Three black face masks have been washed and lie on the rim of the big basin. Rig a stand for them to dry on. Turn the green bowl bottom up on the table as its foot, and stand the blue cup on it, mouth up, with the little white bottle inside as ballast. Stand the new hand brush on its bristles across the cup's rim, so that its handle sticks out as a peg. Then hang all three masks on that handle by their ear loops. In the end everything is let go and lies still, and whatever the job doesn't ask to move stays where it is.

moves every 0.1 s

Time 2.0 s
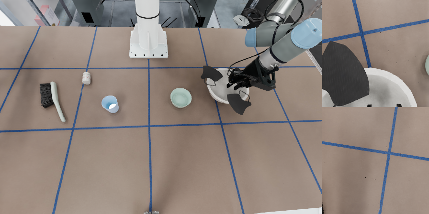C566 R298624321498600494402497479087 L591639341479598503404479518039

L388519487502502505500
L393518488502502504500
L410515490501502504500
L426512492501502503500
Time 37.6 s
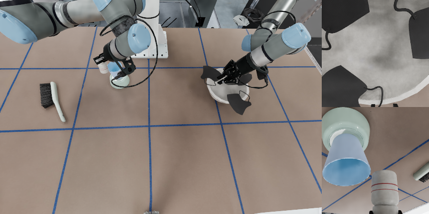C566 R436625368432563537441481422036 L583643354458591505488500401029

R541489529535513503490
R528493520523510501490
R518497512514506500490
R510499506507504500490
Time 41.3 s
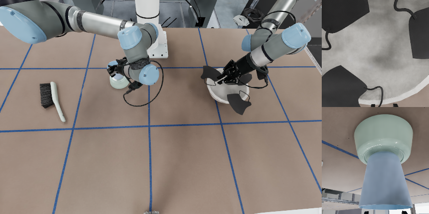C566 R445640374436550558433500426050 L583643354458591505488500401029

R500477499
R492472492498501500500
R484469484497501499500
R467483468495503499500
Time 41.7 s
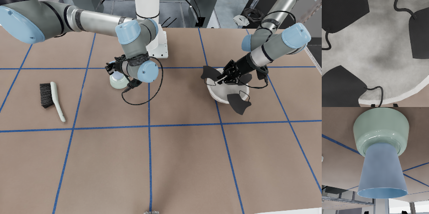C566 R444635373436550558433500426050 L583643354458591505488500401029

R452498456493505499500
R437512443491506499500
R428521435490507498500
R422526429489508498500
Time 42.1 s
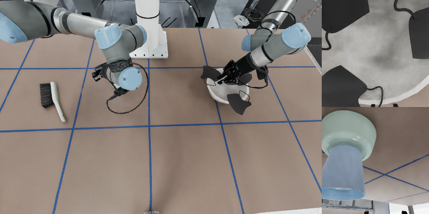C566 R430636360439555558429495430050 L583643354458591505488500401029

R418529426489508498500
R417530425489508498500
R415531425489508499500
R415531425489508499500
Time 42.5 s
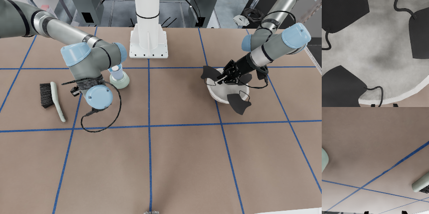C566 R411644342444561556424490435050 L583643354458591505488500401029

R414531425489508499500
R418529427489508498500
R421528430489508498500
R434523442491507499500
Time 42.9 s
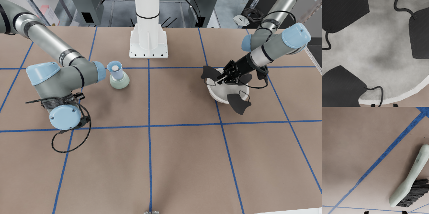C566 R394650327448566554421486441050 L583643354458591505488500401029

R445519453493506499500
R462512468495504500500
R476507480497502500500
R486504489
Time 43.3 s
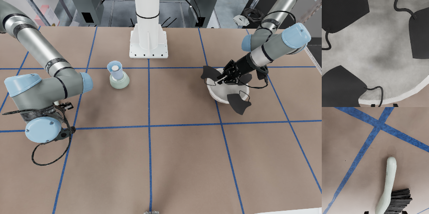C566 R382655316451569553418484445050 L583643354458591505488500401029

R492502494
R495501497
R497500498
R498499499
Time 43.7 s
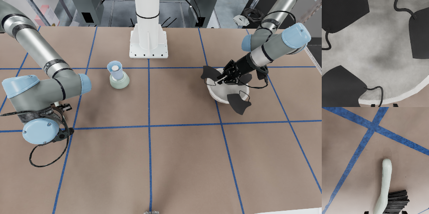C566 R381655315451569552418483445050 L583643354458591505488500401029

hold
hold
hold
hold
hold
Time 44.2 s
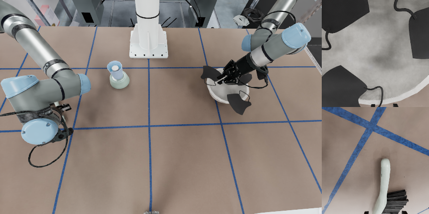C566 R381655315451570552418483445050 L583643354458591505488500401029

R495507505500500500484
R489515510500500500484
R481525517500500500484
R476533522
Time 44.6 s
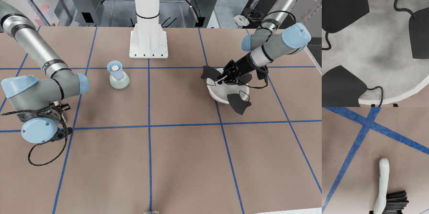C566 R378657317451569552418483445035 L583643354458591505488500401029

R474536525
R474537526
R477534525
R479532523
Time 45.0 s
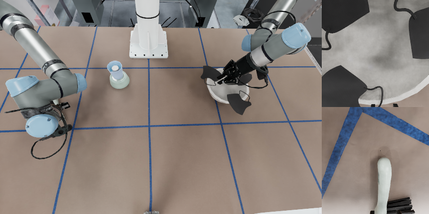C566 R372666322451569552418483446034 L583643354458591505488500401029

R483527520
R487522517
R491516512
R495510508
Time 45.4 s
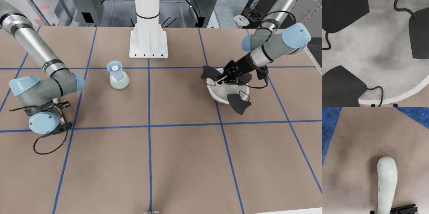C566 R368671326451569552418483446034 L583643354458591505488500401029

R498506505
R500504503
R501503502
R501502501
R501502501
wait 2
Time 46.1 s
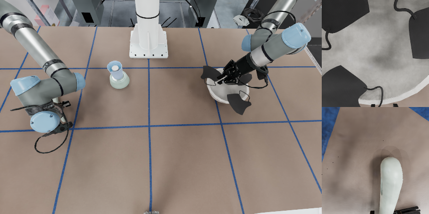C566 R367672327451570552418483445034 L583643354458591505488500401029

hold
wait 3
R500499499500500500466
R500500499500500500466
R500500499500500500466
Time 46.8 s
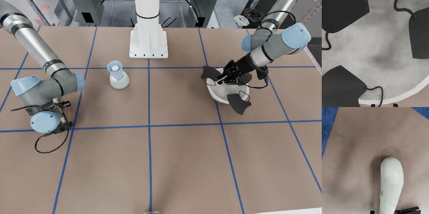C566 R367672327451569552418483445026 L583643354458591505488500401029

hold
R501487499500500500480
R502474500500500500485
R510454504504497498485
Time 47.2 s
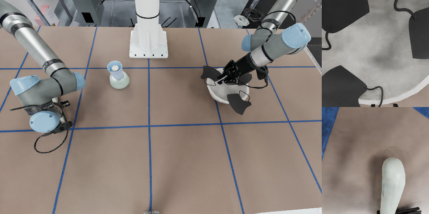C566 R368670327451569553418483445015 L583643354458591505488500401029

R516439508508494497485
R533431520518487494490
R550427529526480491490
R566427537534475488490
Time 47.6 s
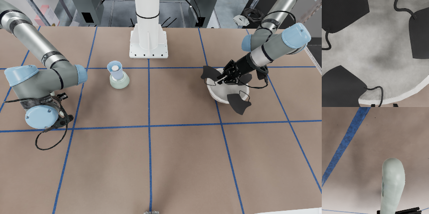C566 R374655331449565556423494436014 L583643354458591505488500401029

R577428543539471486490
R583431547542468485490
R587434549544467484490
R589439551546466483490
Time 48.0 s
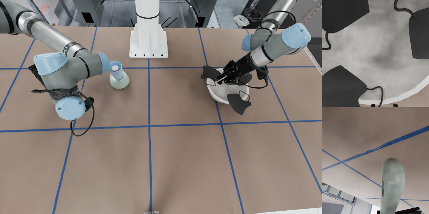C566 R394638342440551562443527422014 L583643354458591505488500401029

R591444552547465483490
R591450552547465483490
R592454552547465483490
R592460552548465484490
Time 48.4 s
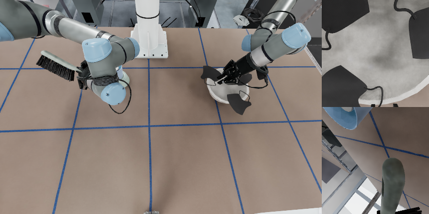C566 R415626354428536559472563428014 L583643354458591505488500401029

R592465552548465484490
R592472552548464484490
R592478552548464483490
R589485550546466484490
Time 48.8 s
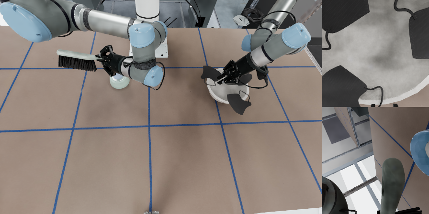C566 R437619366416525548501589454014 L583643354458591505488500401029

R586490547544467485490
R572494540537473487490
R559496533530477490490
R540498522520485493490
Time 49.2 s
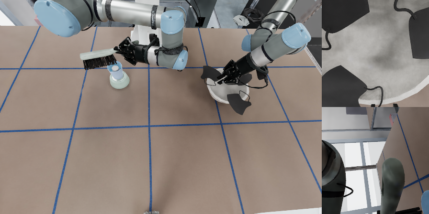C566 R455617376409521535518598487014 L583643354458591505488500401029

R525499514512490496490
R514499508507495497490
R507499504503497498490
R504500502
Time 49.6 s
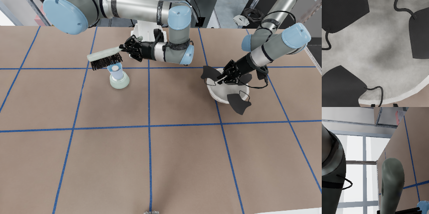C566 R459617379407521531521598496014 L583643354458591505488500401029

R502500501
hold
hold
hold
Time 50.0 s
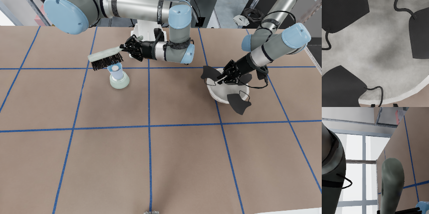C566 R460617379407522530522597497014 L583643354458591505488500401029

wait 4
R500509500
R500519501
R499524501
R499526501
R499523501
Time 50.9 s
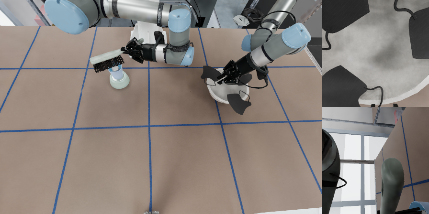C566 R460622379407523530522597496014 L583643354458591505488500401029

R498521501
R498515501
R498510501
R498506501
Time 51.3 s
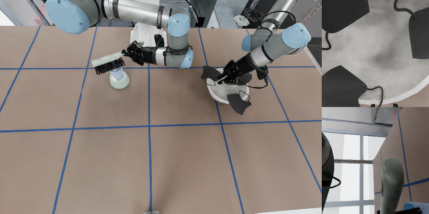C566 R460625379407523530523597496014 L583643354458591505488500401029

R498504501
R498503500
R498502500
hold
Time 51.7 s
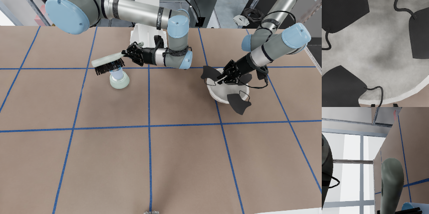C566 R460626379407522530522597496014 L583643354458591505488500401029

hold
hold
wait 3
R501499500500500500525 L494509500500501500487
R501499501500500500525 L488518501499501500487
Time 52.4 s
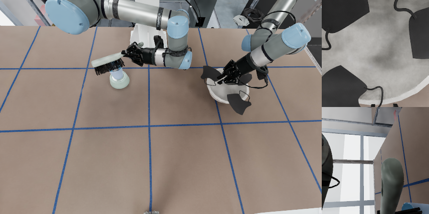C566 R460626379407522530522598496014 L583644354458591505488500401029

R501499501500500500525 L483528501499501500487
R501499501500500500525 L480534502
R501499501500500500516 L481533502
L484529502
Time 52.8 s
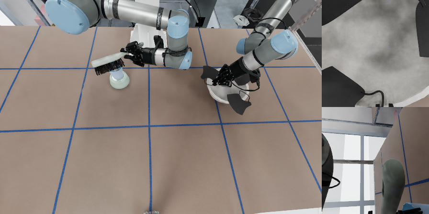C566 R460626379407522530522598496039 L579650354458591505487499401016

R509498497 L489521501
R518496494 L493513501
R529492490 L496508500
R538489486 L498504500
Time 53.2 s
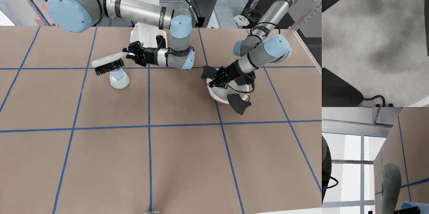C566 R463625378407522530522598497039 L577655355458591505487499401016

R543475483499500498500 L499502500
R547462481499500496500
R536456483496500488500
R524454486494500481500
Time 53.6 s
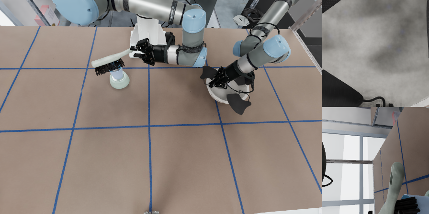C566 R474618375408526530525597495039 L577655355458591505487499401016

R509458489491500473500
R498463493490500468500
R488467495488501464500
R483468496487501461500
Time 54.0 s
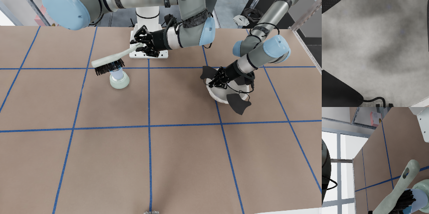C566 R476609373418550527549586488039 L577655355458591505487499401016

R480466497486501458500
R478465497485500455500
R477462497483500451500
R476460497482500449500
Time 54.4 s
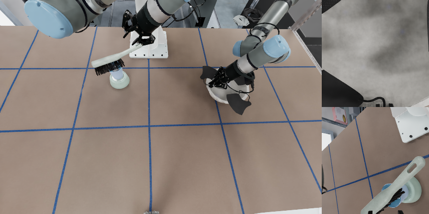C566 R471600372443580519577561479039 L577655355458591505487499401016

R475458497482500447500
R475456497482500447500
R479461498485500454500
R482466498487500461500
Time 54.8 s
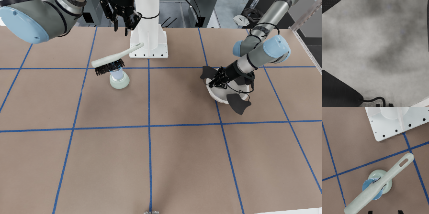C566 R466591371481598506594520473039 L577655355458591505487499401016

R487475499491500474500
R491484499495500484500
R495491499497500491500
R497496499499501496500
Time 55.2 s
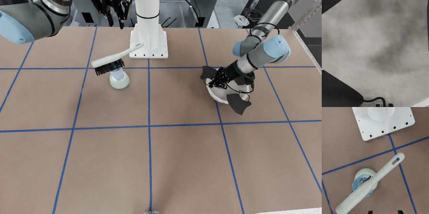C566 R464586372499600501596501473039 L577655355458591505487499401016

R498498499
R498500499
R499500499
hold
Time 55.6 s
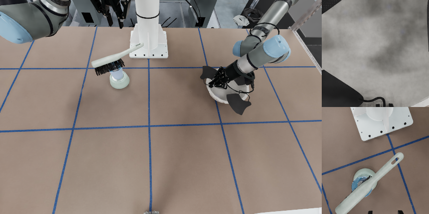C566 R463586371500600500596500472039 L577655355458591505487499401016

hold
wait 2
L500500500500500500483
L501501500500500500483
L500501500500500500483
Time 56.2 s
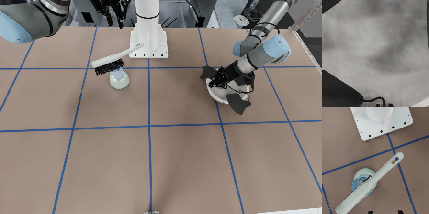C566 R463586371500600500596500471039 L577655355458591505487499401011

hold
L500489501500500500494
L499478501500501500494
L487464506496504504494
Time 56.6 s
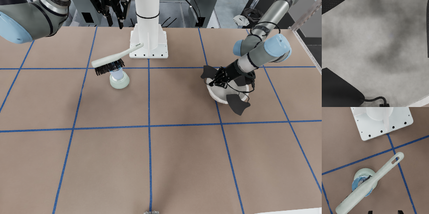C566 R463586371500600500596500472039 L577653355458591505487499401005

L475455511492507507494
L452453522484514514494
L433453531476519520494
L416455540471524525494
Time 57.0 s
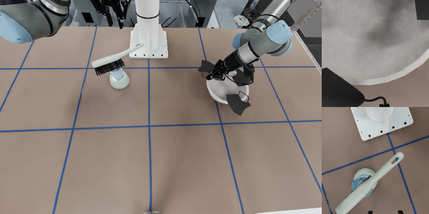C566 R463586371500600500596500472039 L567643359450586499478486403005

L406456545467527528494
L401456548466528530494
L399455549465528531494
L398455550464529531494
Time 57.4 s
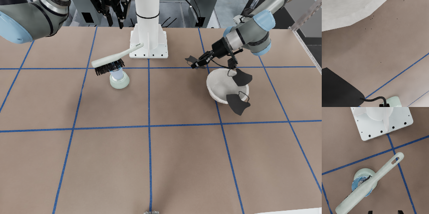C566 R463586371500600500596500472039 L544633370430571491464454419005

L397454551464529532494
L397455551464529532494
L398456551464529531494
L402458549466528530494
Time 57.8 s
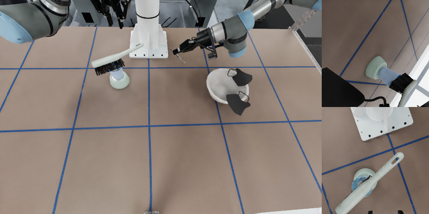C566 R463586371500600500596500472039 L519622382412547493463423447005

L406460548467526529495
L421467540472522524495
L436473533477518520495
L457481522485512514495
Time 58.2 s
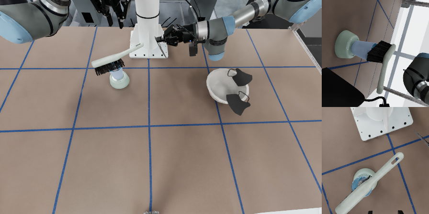C566 R464586371500600500596500472039 L499614391404527502473407475005

L473488514491508509495
L485494508495504505495
L492497505498502502495
L496499503
